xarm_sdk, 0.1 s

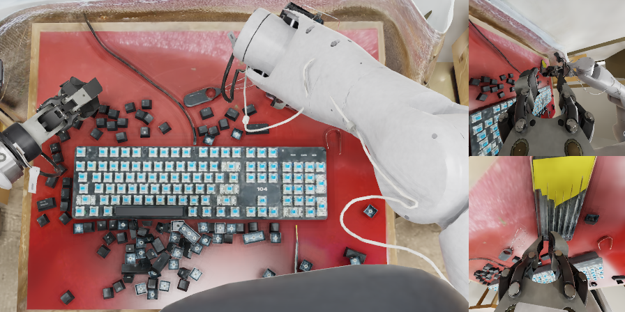R 525 -93 25, 11 -8 -99, -60 -80 0, 9. L 503 201 178, 62 -76 -20, -17 -38 91, 35. Camera 190 18 1005, 22 -2 -97, -11 -99 0
right.set_servo_cartesian([525.2, -92.8, 24.9, -179.8, -7.9, -37.2])
right.set_gripper_position(65)
left.set_servo_cartesian([503.2, 201.0, 178.3, 102.6, -21.6, 34.8])
left.set_gripper_position(245)

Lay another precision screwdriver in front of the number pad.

right.set_servo_cartesian([525.7, -93.4, 21.0, -180.0, -8.0, -37.1])
left.set_gripper_position(251)
